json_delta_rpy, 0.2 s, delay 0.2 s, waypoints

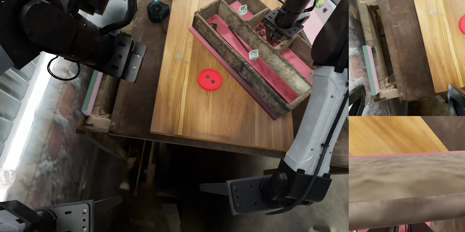R 460 -417 50, -4 -7 -100, -86 -51 6, 10. L 307 64 240, 40 -19 -89, -45 -89 -2, 91. Camera 54 2 598, 31 -10 -95, -13 -99 6

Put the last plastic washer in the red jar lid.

{"right": {"position": {"x": 0.6, "y": 11.7, "z": 74.4}, "rotation": {"roll": 0.4, "pitch": 0.2, "yaw": -0.3}, "grip": 0.04}, "left": {"position": {"x": -0.4, "y": -0.2, "z": 0.7}, "rotation": {"roll": 0.1, "pitch": 0.1, "yaw": 0.0}}}
